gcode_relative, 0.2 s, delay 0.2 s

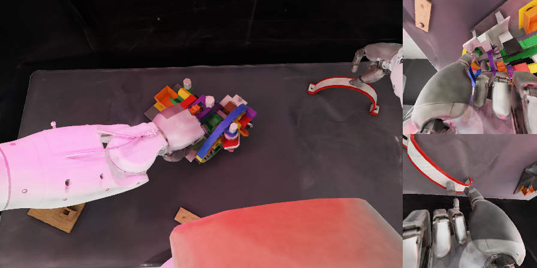R 604 -363 127, 4 10 -99, -92 39 0, 30, tips -48 -75 199, -45 -114 199, -25 -78 97, -5 -81 91, 14 -87 81. L 412 89 163, 21 -11 -97, 79 -56 23, 16, tips -44 81 194, -43 105 193, -27 76 99, -5 79 94, 13 84 84. Camera 175 75 803, 37 -1 -93, -3 -100 0

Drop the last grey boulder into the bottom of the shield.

T1 G91 G1 X0.0 Y0.0 Z0.0 A0.0 B0.0 C0.0 S29.8
T2 G91 G1 X-19.8 Y9.3 Z13.5 A-1.0 B0.9 C-0.6 S24.2
